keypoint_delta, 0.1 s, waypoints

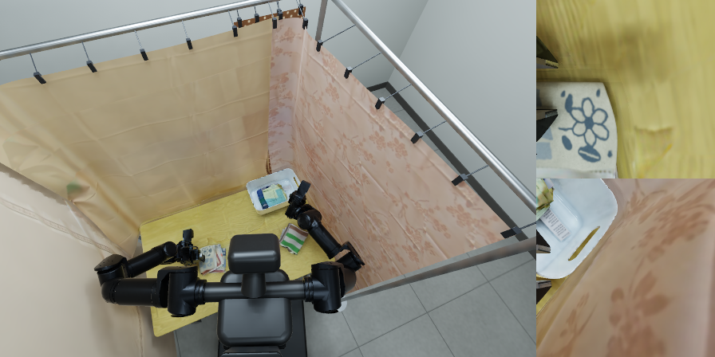R 175 1297 619, 25 70 67, 88 12 -45, 27. L -374 1438 292, 11 99 1, 98 -11 16, 39. Camera 1470, 0 87 49, 100 0 0

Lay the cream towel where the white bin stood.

R500500501504501497496500501 L500507499497500500506499501
